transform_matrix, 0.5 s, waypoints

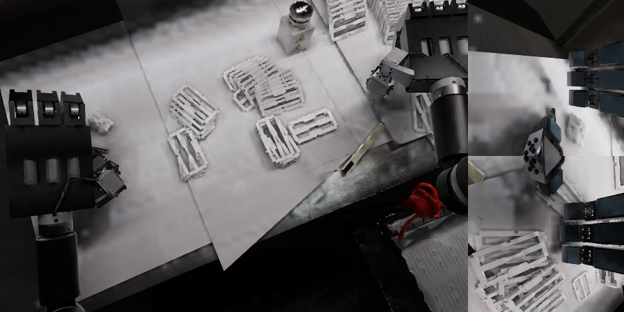R 603 -263 20, -10 -11 -99, -68 73 -1, 27, tips -109 -68 128, -100 -100 125, -74 -117 127, -52 -136 121. L 478 335 31, 27 44 -86, 65 58 50, 43, tips -108 66 130, -109 114 132, -85 132 132, -62 151 125. Camera 288 57 547, 29 -1 -96, -2 -100 0
right matrix: -0.724 -0.683 -0.098 0.603 -0.674 0.730 -0.111 -0.263 0.148 -0.014 -0.989 0.020; gripper: 0.027; thumb: -0.109 -0.068 0.128; index: -0.100 -0.100 0.125; middle: -0.074 -0.117 0.127; ring: -0.052 -0.136 0.121
left matrix: -0.712 0.650 0.265 0.478 0.689 0.576 0.439 0.335 0.132 0.496 -0.858 0.031; gripper: 0.043; thumb: -0.108 0.066 0.130; index: -0.109 0.114 0.132; middle: -0.085 0.132 0.132; ring: -0.062 0.151 0.125

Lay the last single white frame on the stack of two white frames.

right matrix: -0.733 -0.672 -0.105 0.600 -0.661 0.740 -0.125 -0.260 0.162 -0.022 -0.987 0.028; gripper: 0.026; thumb: -0.108 -0.068 0.129; ring: -0.052 -0.135 0.121
left matrix: -0.717 0.648 0.256 0.478 0.682 0.577 0.449 0.335 0.143 0.497 -0.856 0.036; gripper: 0.042; thumb: -0.108 0.065 0.131; middle: -0.084 0.131 0.132; ring: -0.061 0.150 0.125
